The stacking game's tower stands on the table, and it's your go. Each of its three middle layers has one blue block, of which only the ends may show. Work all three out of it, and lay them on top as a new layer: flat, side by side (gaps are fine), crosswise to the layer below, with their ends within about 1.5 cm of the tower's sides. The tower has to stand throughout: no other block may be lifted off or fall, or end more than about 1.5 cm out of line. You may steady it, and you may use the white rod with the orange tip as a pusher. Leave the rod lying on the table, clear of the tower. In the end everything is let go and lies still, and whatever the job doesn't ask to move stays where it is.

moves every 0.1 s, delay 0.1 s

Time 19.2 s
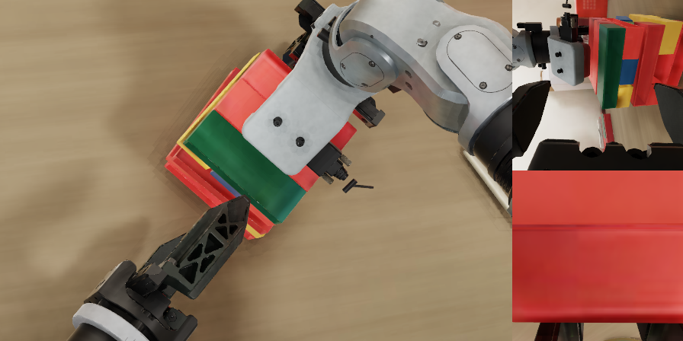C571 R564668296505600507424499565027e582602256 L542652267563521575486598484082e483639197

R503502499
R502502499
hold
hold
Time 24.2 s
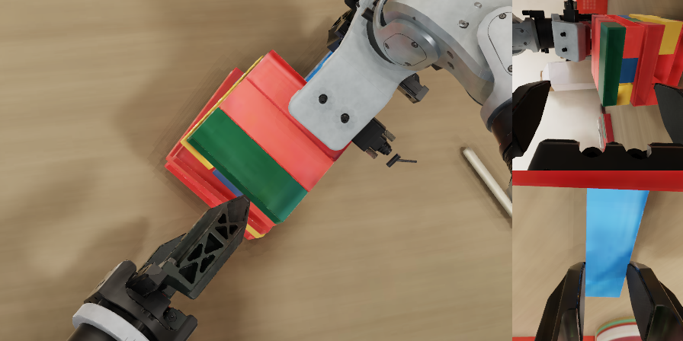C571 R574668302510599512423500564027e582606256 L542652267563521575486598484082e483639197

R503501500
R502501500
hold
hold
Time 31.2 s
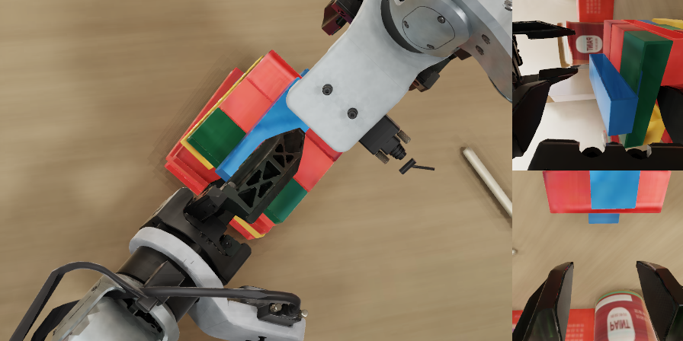C571 R566646296509599508426501567045e586589254 L552651279565522573485598484081e491650211

Re496496499 L504501506
Re495495499 L500501502
L494501494
R501503498 L490500490
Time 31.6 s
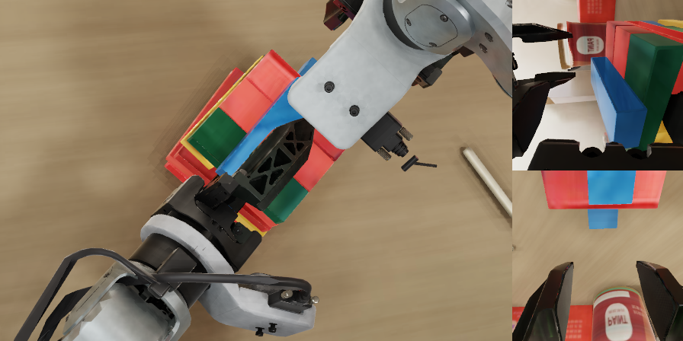C571 R566646296509599509426500567045e585588254 L552651280565521573486598484081e491650211

L487499487
L487498487
R500513500502500497500 L487497487
R500524500506499494500 L488496488
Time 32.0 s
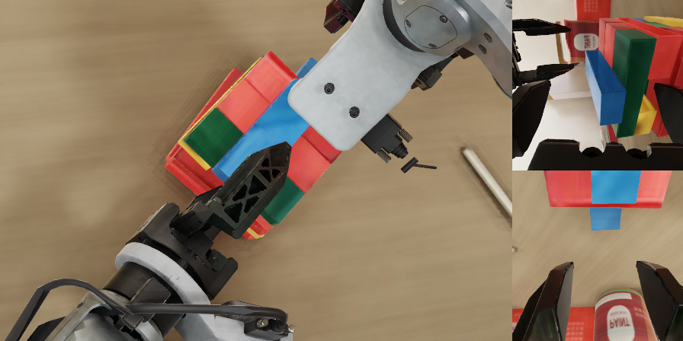C571 R565647296509599509425500567045e585588254 L548651275564523573485597483081e488647207

R502520501506500494500 L493495493
R503519500504500495500 L493496493
R502518500503500497500 L492498491
R501519499503500497500 L490500490e496489485
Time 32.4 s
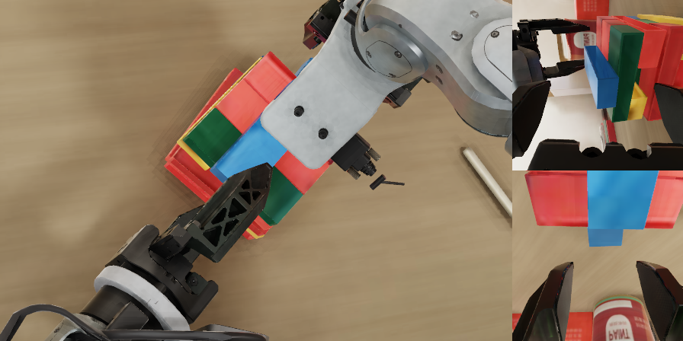C571 R565655295513598513425501566045e584589254 L545652271564523573484597483081e485643202

R502514500503500497500 L493498493
R502510500 L495500496
R502507501 L496503497
R502505501 L496505498
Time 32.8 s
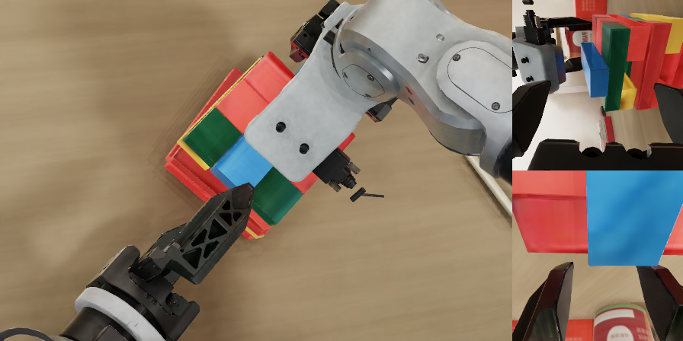C571 R565659295514598515426500567045e583591255 L543652269564521574485598484081e484640199

R502504501 L496507498
R502503502 L497506498
R502504502 L497506497
R502504502 L497506497
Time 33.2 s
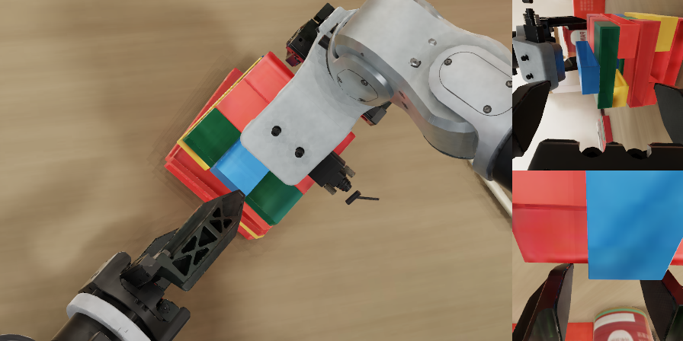C571 R564660295514598515425501566045e583592255 L542654268564521574486598484081e483639198

R503503502 L498505498
R503501502 L498503499
R502500501
R502500501
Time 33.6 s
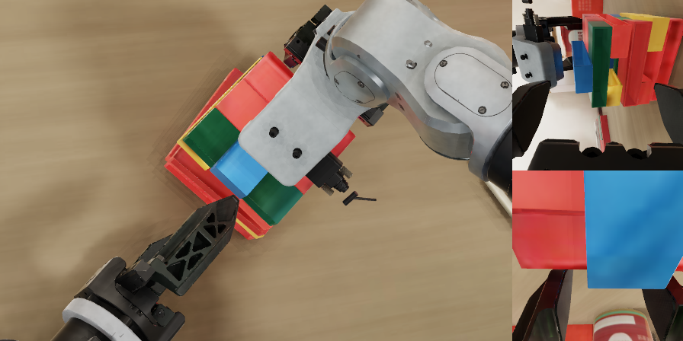C571 R564661295514598515425501567045e583592255 L541655268564521574486598484081e483639198

R502500501
R502500501
hold
hold
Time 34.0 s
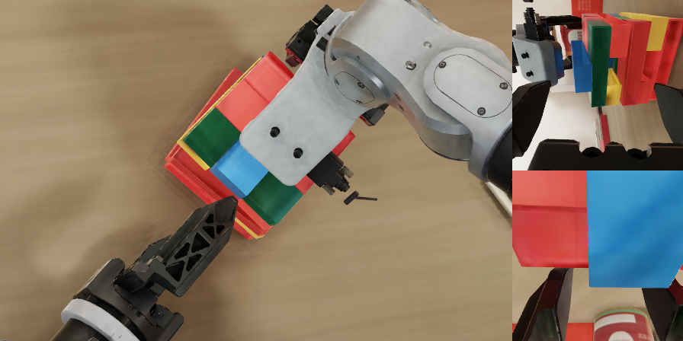C571 R565661295515598516425501566045e583592255 L541655268564522574486598484081e483639197

hold
R499500501500500500495
R498499502500499500495
R498499503500499500495
R498500501499499500495
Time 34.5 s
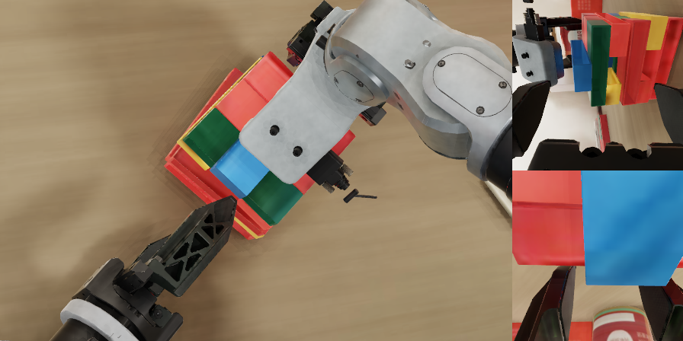C571 R565660296515597516425501566041e582592255 L541655268564522574486598484081e483639197

R499501500499500500495
R499501499499500501495
R498501499500500501495
R498500499500499501495
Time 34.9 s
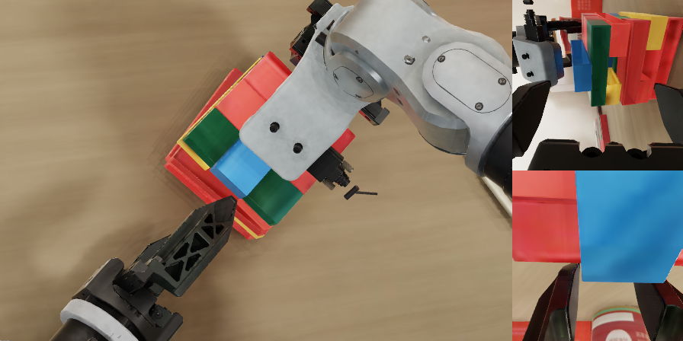C571 R565661296515598516425501566034e582593255 L541655268564522574486598484081e483639197

R499500499500500501495
R499500500500500500495
R499500500500500500495
R500500500500500500495
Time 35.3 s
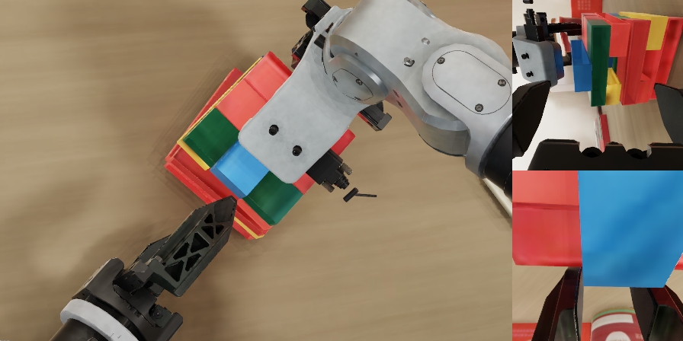C571 R564661295515598516424501566028e582593255 L541655268564522574486598484081e483639197

R500500500500500500495
R500500500500500500495
R500500500500500500495
R500500500500500500508
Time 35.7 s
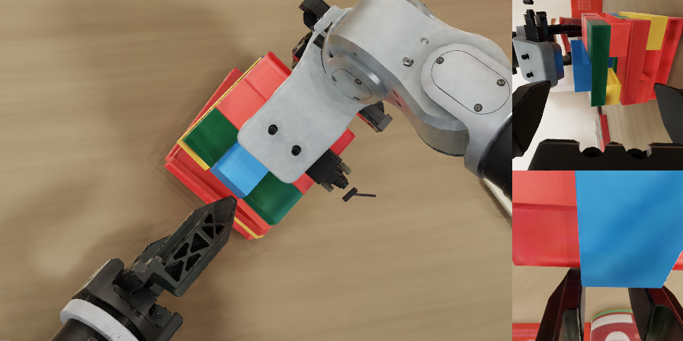C571 R564661295515598516425501566027e582593255 L541655268564522574486598484081e483639197

R500499500501500499500
R501498500502500498500
R501498501502500498500
R502499503
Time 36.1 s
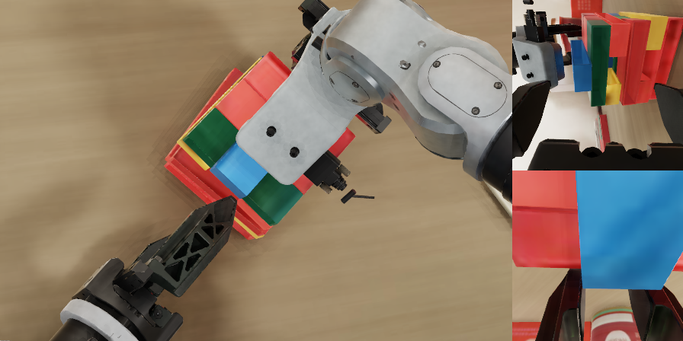C571 R564661295516597517425501566027e582593255 L541655268564522574486598484081e483639197

R505499505502500498500
R506499507
R505500504
R503500503
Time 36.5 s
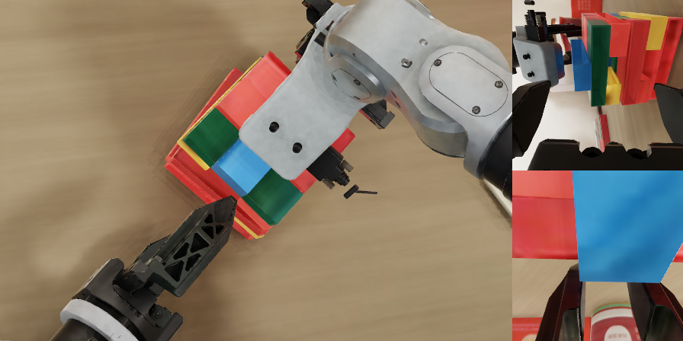C571 R565660297517597519425500566027e582592255 L541655268564522574486598484081e483639197

hold
R502501501
hold
hold
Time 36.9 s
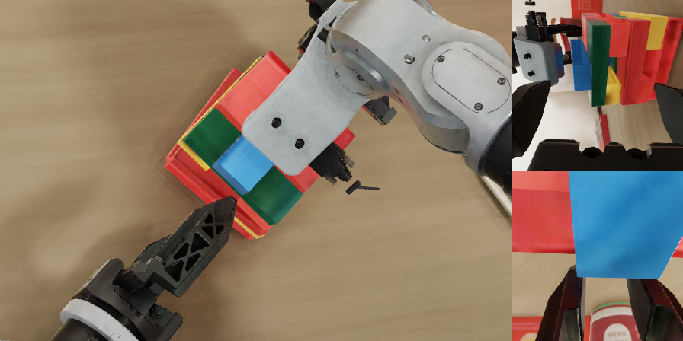C571 R565660297517597519425500566027e582593255 L541655268564522574486598484081e483639197

hold
hold
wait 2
R501500501
R502500502
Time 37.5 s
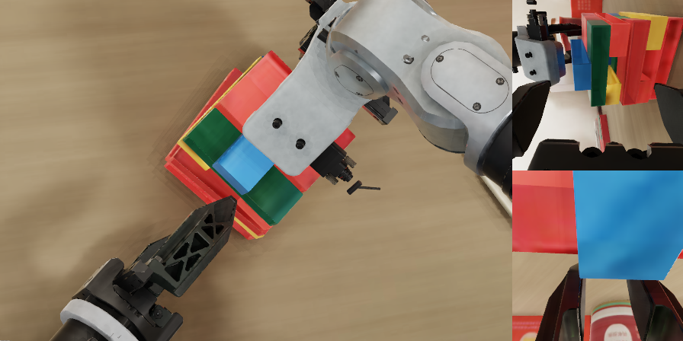C571 R566660297517597519425501566027e582593255 L541655268564522574486598484081e483639197

R503500504
R505500505501500499500
R504499505
R503499503
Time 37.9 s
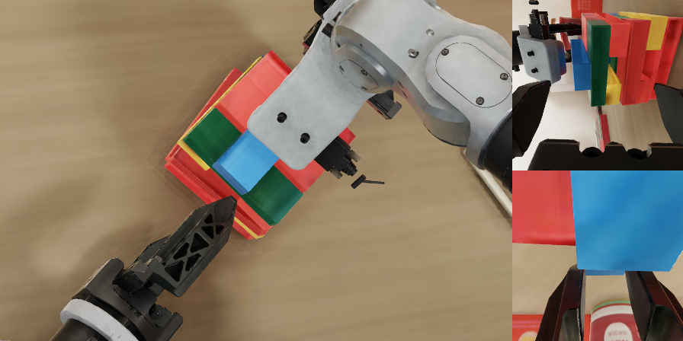C571 R567660299518596519425501566027e582594255 L541655268564522574486598484081e483639197

hold
hold
hold
R504500503
R506500506
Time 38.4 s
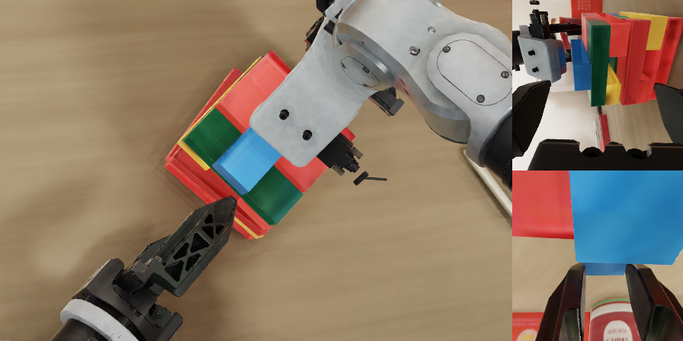C571 R567660299518596519424501565027e582594255 L541655268564522574486598484081e483639197

R508499509
R508499509501500499500
R508498510
R508498509502500499500
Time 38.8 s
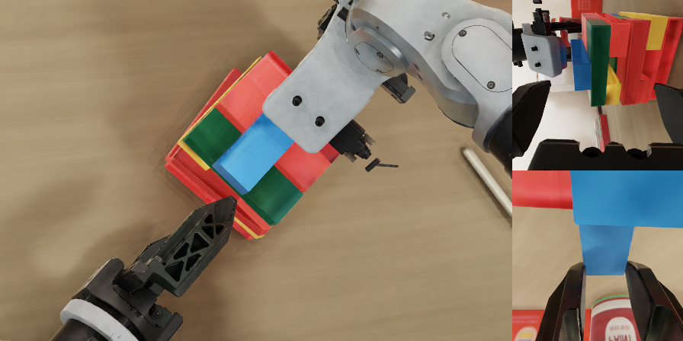C571 R570660302519596520425501566027e582596256 L541655268564522574486598484081e483639197

R508498510
R508498509502500499500
R509497509502500498500
R507497508503500498500
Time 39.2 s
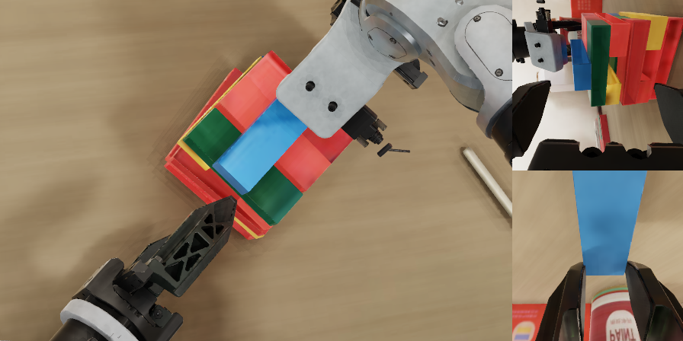C571 R573660305520596522425500566027e581598256 L541655268564522574486598484081e483639197

R509497507503500498500
R511497506502500498500
R513496505
R515495505
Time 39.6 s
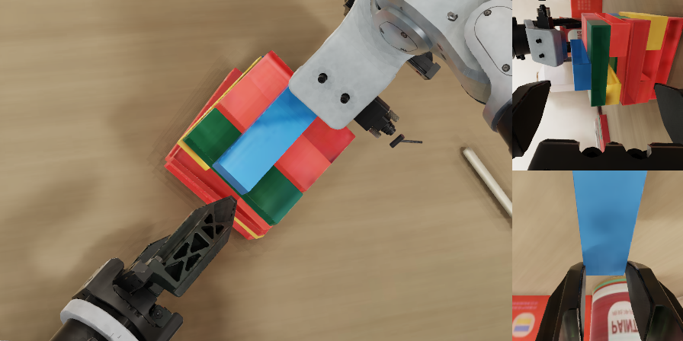C571 R576659307522595524425501566027e582597256 L541655268564522574486598484081e483639197

R516482498
R517470492
R509465482498499501500
R500470475497499502500
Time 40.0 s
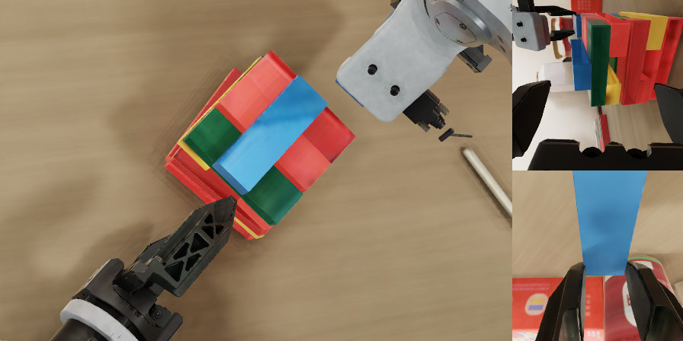C571 R583650306523594525425501566027e587591254 L541655268564522574486598484081e483639197

R487483468496500503500
R475495465497500503500e512483489
R477502474497500502500e507493495
R478501478
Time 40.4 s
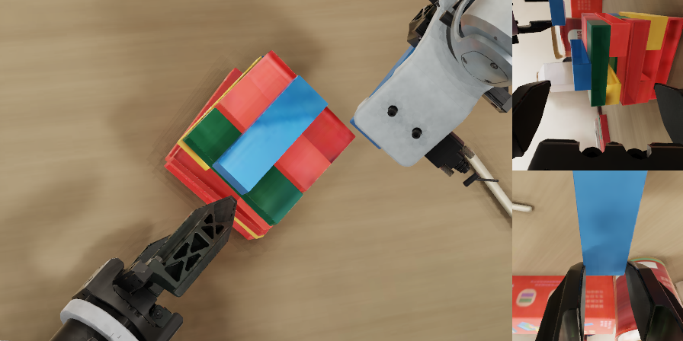C571 R578646295521596520425502567027e592583250 L541655268564522574486598484081e483639197

R480500480500500502500
R479500478
R485500486
R487500488
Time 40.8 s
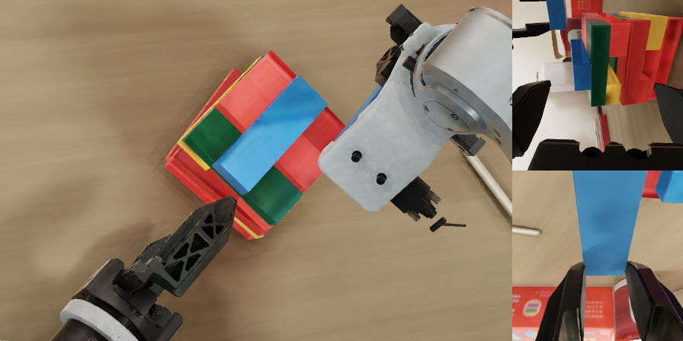C571 R574646289521596521425502566027e592581249 L541655268564522574486598484081e483639197

R487499489
R486499488499500502500
R487500490
R489500491
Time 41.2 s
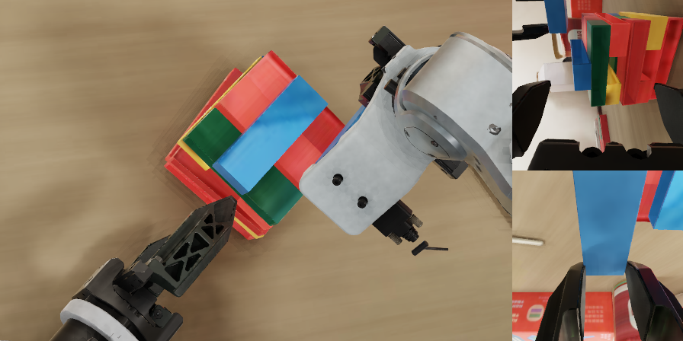C571 R571647286520596520426502567027e592580249 L541655268564522574486598484081e483639197

R490499492
R490499493
R490499493
R491499493
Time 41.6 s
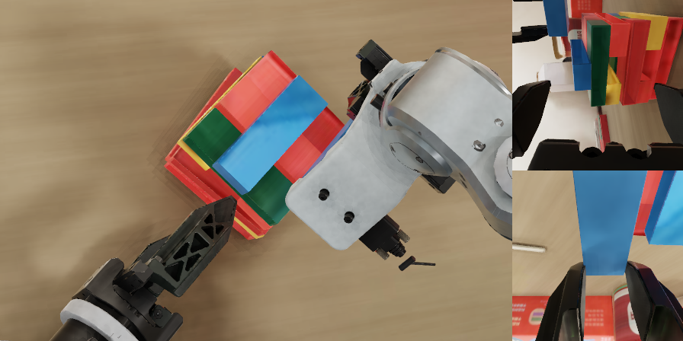C571 R569647284520596520426502567027e591579249 L541655268564522574486598484081e483639197

R493499495
R494499497
R495499499
R496499499
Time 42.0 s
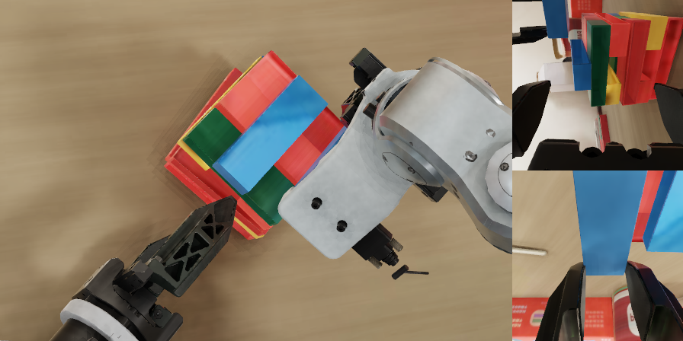C571 R568647283520596520426502567027e590579249 L541655268564522574486598484081e483639197

R496499499
R496499499
R496499499
R498499499
hold
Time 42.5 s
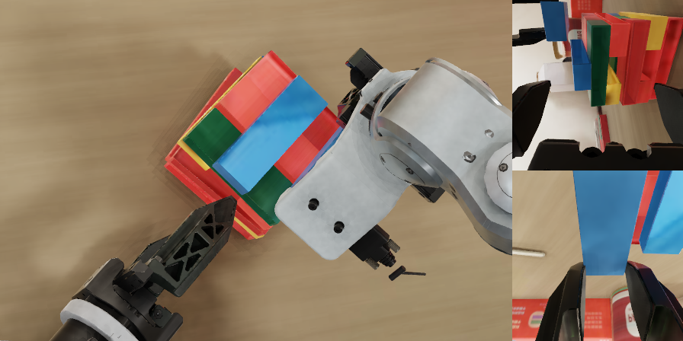C571 R567647283519596520425501567027e590579249 L541655268564522574486598484081e483639197

hold
hold
hold
R499503502500501500500
R497506503500502500500
